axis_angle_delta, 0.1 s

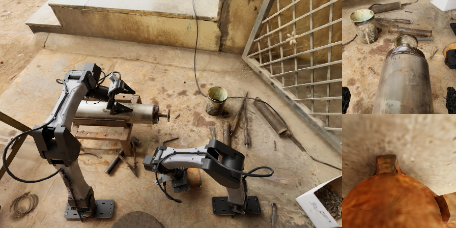R 113 -103 36, 2 -44 -90, 100 9 -2, 94. L 364 122 282, -2 -90 -43, -100 3 0, 93. Camera -151 -36 938, 56 -1 -83, -2 -100 -1

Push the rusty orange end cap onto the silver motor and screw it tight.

right position: 0.2 0.8 0.6; rotation: 0.85 -0.49 0.19 1.5; gripper: 9.4
left position: 0.0 0.0 0.0; gripper: 9.4
